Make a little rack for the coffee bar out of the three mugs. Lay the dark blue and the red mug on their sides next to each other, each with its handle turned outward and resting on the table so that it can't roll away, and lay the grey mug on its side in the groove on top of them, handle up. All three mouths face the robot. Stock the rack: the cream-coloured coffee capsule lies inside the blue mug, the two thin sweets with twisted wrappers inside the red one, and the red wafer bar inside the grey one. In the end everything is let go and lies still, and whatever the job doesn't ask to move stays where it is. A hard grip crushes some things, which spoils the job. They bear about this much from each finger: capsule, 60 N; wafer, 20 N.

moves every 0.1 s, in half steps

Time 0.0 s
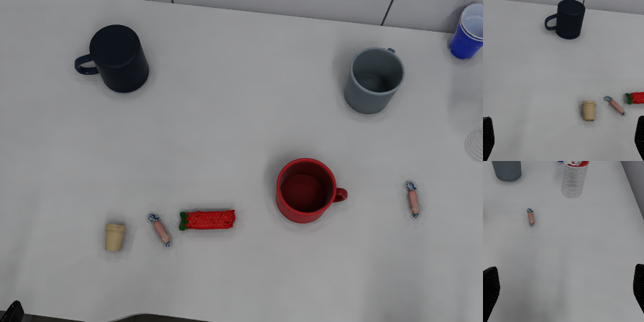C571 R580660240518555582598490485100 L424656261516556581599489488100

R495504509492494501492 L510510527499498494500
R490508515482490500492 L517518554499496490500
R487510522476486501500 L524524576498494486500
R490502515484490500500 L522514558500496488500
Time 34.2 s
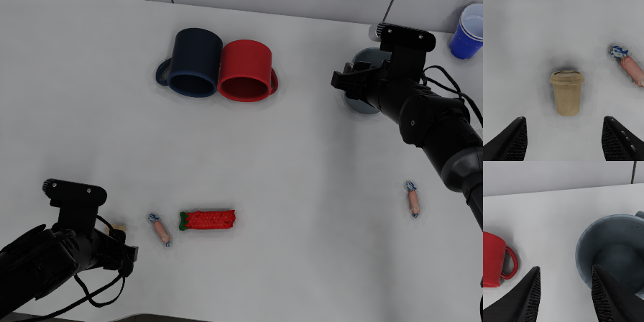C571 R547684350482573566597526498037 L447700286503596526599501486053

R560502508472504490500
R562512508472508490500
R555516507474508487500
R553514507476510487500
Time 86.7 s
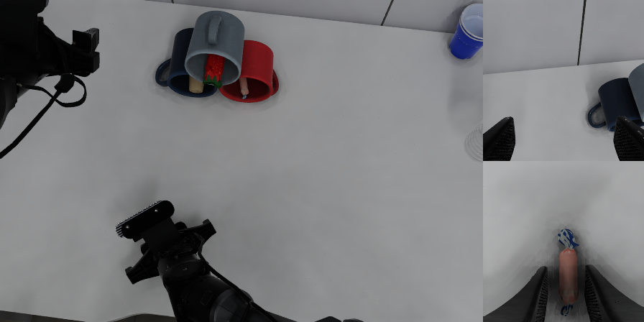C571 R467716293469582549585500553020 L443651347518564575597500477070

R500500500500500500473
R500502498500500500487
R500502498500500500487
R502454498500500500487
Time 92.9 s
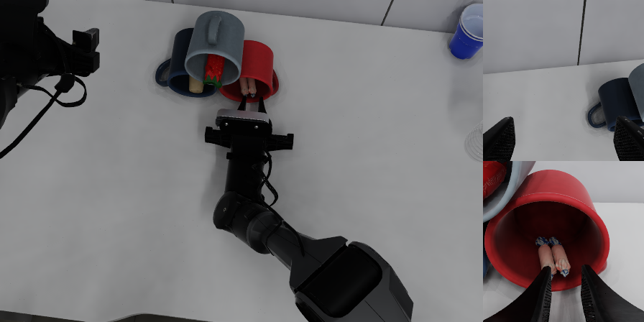C571 R505708347509527596600499491021 L443651347518564575597500477070

R483452418503498504500
R485438401
R490406409501500504540
R492382426501500504540
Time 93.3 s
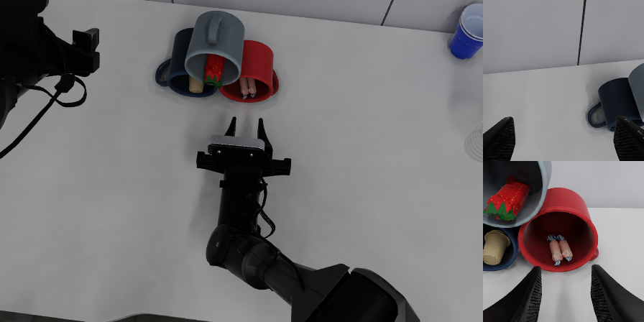C571 R502697334508527596600500491045 L443651347518564575597500477070

R497412458501500504534
R501454480500500500514
R503492490498498498505
R501504492
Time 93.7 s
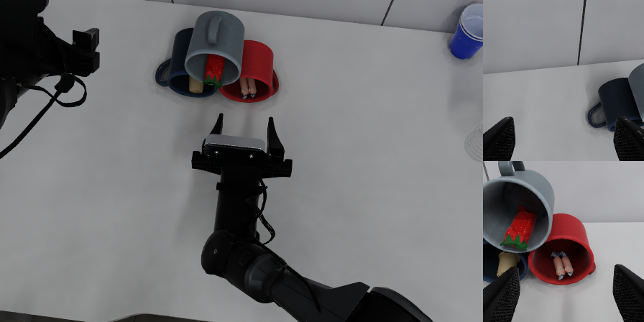C571 R502688331509526596600501491069 L443651347518564575597500477070

R499502494
R497500494
R497500494
R497500496
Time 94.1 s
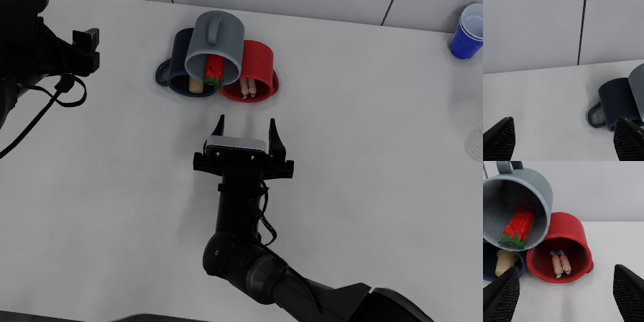C571 R502688330509526596600500491069 L443651347518564575597500477070

hold
hold
hold
hold
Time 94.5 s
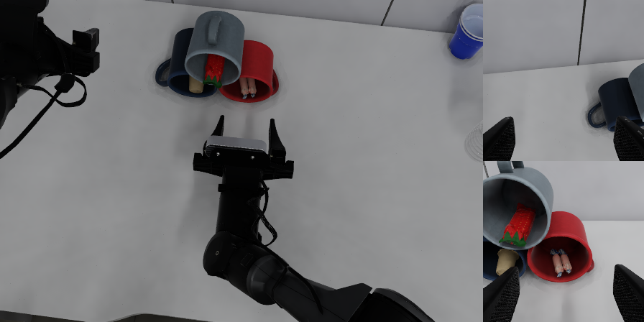C571 R502688330508527596600501491069 L443651347518564575597500477070

hold
hold
hold
hold
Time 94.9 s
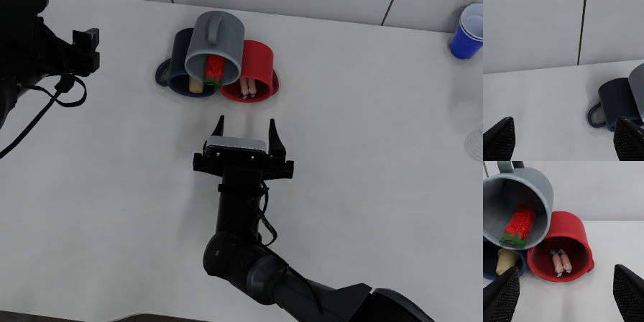C571 R502688330508527596600501491069 L443651347518564575597500477070

hold
hold
hold
hold
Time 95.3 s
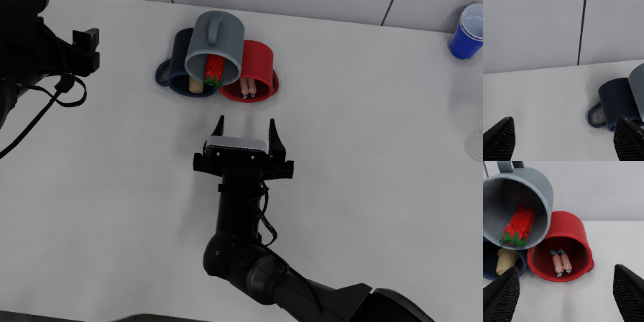C571 R502688330508527596600501491069 L443651347518564575597500477070

hold
hold
hold
hold
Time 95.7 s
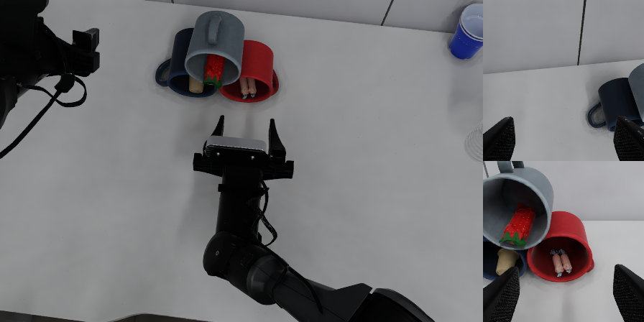C571 R502688330508527596600501491069 L443651347518564575597500477070

done
